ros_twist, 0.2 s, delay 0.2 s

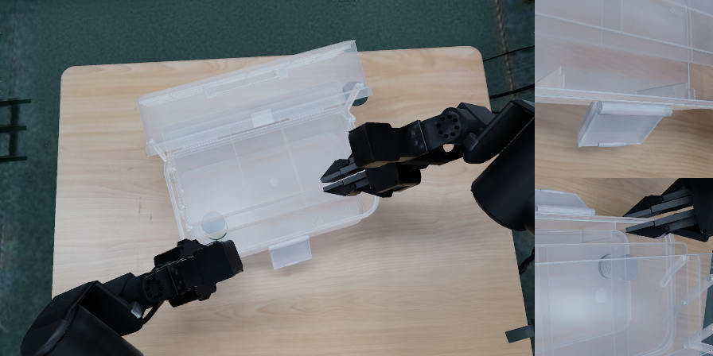R 345 -96 185, -8 66 -74, 99 17 4, 8. L 258 73 90, 32 -52 -79, -93 -33 -16, 10. Camera 149 11 965, 26 -1 -97, -5 -100 0

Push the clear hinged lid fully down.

right_twist: {linear: {x: 0.000, y: -0.002, z: -0.002}, angular: {x: -0.02, y: 0.01, z: -0.03}}
right_gripper: {position: 0.024}
left_twist: {linear: {x: -0.006, y: -0.001, z: 0.002}, angular: {x: 0.00, y: -0.01, z: -0.02}}
left_gripper: {position: 0.022}
